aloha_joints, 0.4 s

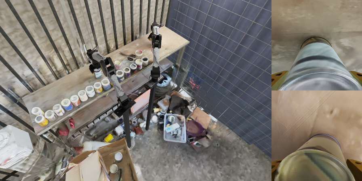R joints -48 149 143 -66 0 31, 381 -632 639, 21 -22 -95, -96 -21 -16, 69. L joints -8 126 111 -66 0 0, 459 142 672, 15 -2 -99, -14 -99 0, 72. Camera -551 646 1816, 40 -42 -81, -72 -69 0
[-0.147, 2.194, 1.931, -1.155, 0.006, 0.000, 0.76, -0.835, 2.602, 2.496, -1.159, 0.002, 0.541, 0.73]

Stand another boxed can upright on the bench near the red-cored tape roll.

[-0.147, 2.194, 1.931, -1.154, 0.006, 0.000, 1.00, -0.833, 2.612, 2.507, -1.173, 0.019, 0.548, 0.99]
